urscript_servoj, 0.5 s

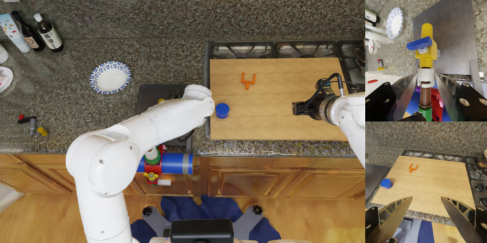R joints 98 -44 -95 -109 135 43 -3, 476 -347 243, 61 8 -79, 13 -99 0, 63. L joints 127 90 -125 -91 167 43 63, 476 149 122, 28 45 -85, -15 -85 -50, 41. Camera -12 0 1031, 49 6 -87, 0 -100 -7
servoj([1.7074, -0.7699, -1.6643, -1.8950, 2.3632, 0.7513, -0.0562]) # right
rq_move(66) # right
servoj([2.2144, 1.5666, -2.1869, -1.5947, 2.9061, 0.7521, 1.0979]) # left
rq_move(132) # left

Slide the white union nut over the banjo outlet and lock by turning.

servoj([2.2062, 1.6528, -2.1832, -1.5838, 2.8165, 0.7876, 1.1785]) # left
rq_move(255) # left
